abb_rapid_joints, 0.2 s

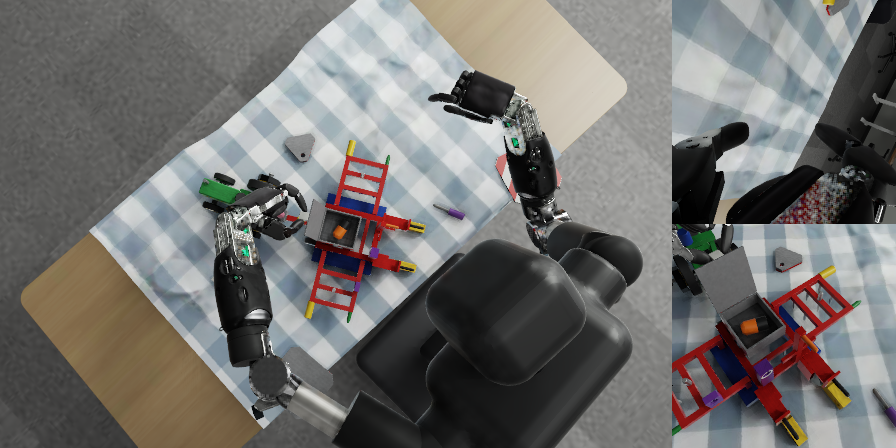R joints -32 -19 -34 -110 66 -37 35, 393 -285 141, 65 33 -69, 54 44 72, 50, tips 15 12 146, -2 86 141, -2 40 81, -17 39 79, -33 39 78. L joints -103 39 -85 -46 45 -26 -53, 418 78 164, -72 -45 -54, 53 -85 0, 16, tips 4 33 145, 19 74 135, 14 40 79, 28 40 75, 44 41 72. Camera 292 112 1104, 7 -7 -99, -70 -72 0
T_ROB_R: MoveAbsJ [-31.8,-18.6,-33.5,-109.8,66.2,-37.4,35.3], vmax, fine, tool0;
T_ROB_R: g_MoveTo 50.2;
T_ROB_R: Set_thumb [15.3,12.3,146.5];
T_ROB_R: Set_index [-1.8,86.0,140.8];
T_ROB_R: Set_middle [-2.1,39.9,81.3];
T_ROB_R: Set_ring [-16.7,38.9,79.2];
T_ROB_R: Set_little [-33.1,39.4,78.4];
T_ROB_L: MoveAbsJ [-103.4,38.9,-85.4,-46.3,44.6,-26.3,-53.4], vmax, fine, tool0;
T_ROB_L: g_MoveTo 15.6;
T_ROB_L: Set_thumb [4.2,32.8,144.6];
T_ROB_L: Set_index [19.4,73.7,135.0];
T_ROB_L: Set_middle [13.7,40.4,79.0];
T_ROB_L: Set_ring [28.0,39.8,75.2];
T_ROB_L: Set_little [44.2,40.5,72.0];

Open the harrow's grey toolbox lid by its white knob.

T_ROB_R: g_MoveTo 47.6;
T_ROB_R: Set_thumb [15.2,12.2,146.5];
T_ROB_R: Set_index [-1.8,86.3,140.8];
T_ROB_L: MoveAbsJ [-103.2,38.2,-85.4,-45.1,44.6,-26.7,-53.7], vmax, fine, tool0;
T_ROB_L: g_MoveTo 9.4;
T_ROB_L: Set_thumb [4.2,32.6,144.6];
T_ROB_L: Set_index [19.5,74.0,135.1];
